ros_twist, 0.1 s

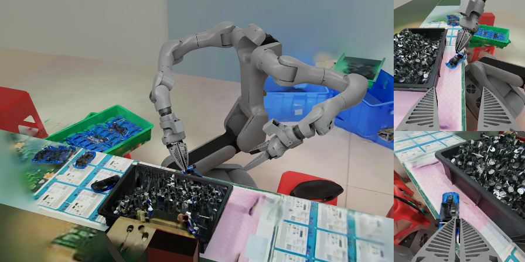R 431 254 62, -12 61 -78, 98 22 2, 6. L 205 421 163, 56 -43 -71, -61 -79 -1, 100. Camera 837 1549 1178, -28 -78 -56, -94 34 0

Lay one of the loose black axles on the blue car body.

right_twist: {linear: {x: -0.002, y: 0.000, z: 0.003}, angular: {x: 0.00, y: 0.00, z: 0.00}}
right_gripper: {position: 0.000}
left_twist: {linear: {x: 0.000, y: 0.000, z: 0.000}, angular: {x: 0.00, y: 0.00, z: 0.00}}
left_gripper: {position: 0.101}
